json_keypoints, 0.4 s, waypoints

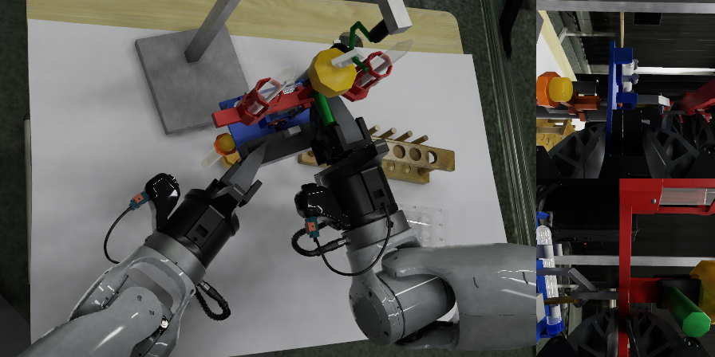R 407 -148 283, 96 29 0, 0 0 100, 8. L 356 -92 205, 74 -68 -1, 0 -1 100, 26. Camera 149 203 924, 22 -38 -90, -10 -93 37
{"right": {"points": [291.7, -182.9, 282.8, 406.6, -148.1, 269.3, 406.5, -148.1, 297.2]}, "left": {"points": [267.5, -10.6, 206.4, 355.8, -92.1, 228.5, 355.6, -91.8, 182.5]}}

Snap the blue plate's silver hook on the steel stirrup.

{"right": {"points": [291.7, -183.4, 283.3, 406.7, -149.1, 273.2, 406.7, -149.1, 293.2]}, "left": {"points": [265.5, -10.4, 206.5, 354.0, -91.9, 237.4, 353.5, -91.6, 173.6]}}
